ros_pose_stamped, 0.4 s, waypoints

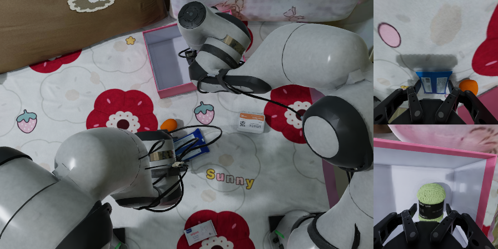R 572 -92 49, 11 -22 -97, 16 -96 23, 85. L 285 31 4, 17 -49 -85, 93 36 -3, 79. Camera 113 26 1111, 22 -2 -97, -7 -100 0
right_pose: {position: {x: 0.5721, y: -0.0925, z: 0.0487}, orientation: {x: 0.989, y: 0.088, z: 0.047, w: 0.114}}
right_gripper: {position: 0.0847}
left_pose: {position: {x: 0.2847, y: 0.0314, z: 0.0038}, orientation: {x: 0.541, y: 0.796, z: -0.163, w: 0.216}}
left_gripper: {position: 0.0790}

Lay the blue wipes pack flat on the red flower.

right_pose: {position: {x: 0.5825, y: -0.0873, z: 0.0427}, orientation: {x: 0.988, y: 0.084, z: 0.058, w: 0.117}}
right_gripper: {position: 0.0896}
left_pose: {position: {x: 0.2847, y: 0.0314, z: 0.0438}, orientation: {x: 0.543, y: 0.797, z: -0.160, w: 0.209}}
left_gripper: {position: 0.0590}
